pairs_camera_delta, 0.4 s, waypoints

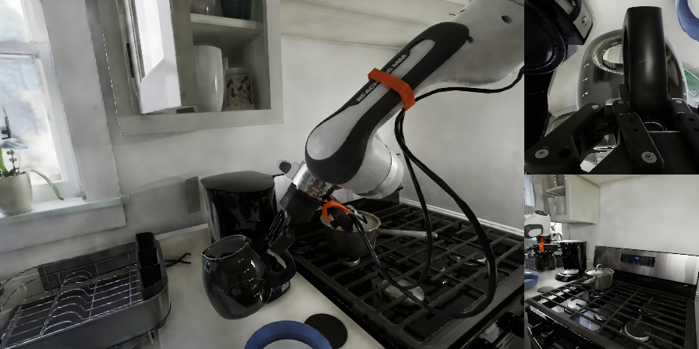R 11 175 567, -50 84 22, -4 24 -97, 29. Camera 494, -5 -97 -22

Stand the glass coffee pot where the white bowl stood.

position x=-32 y=+44 z=+4 rotation rx=-1.2 ry=-11.0 rz=-2.5 grip=-28
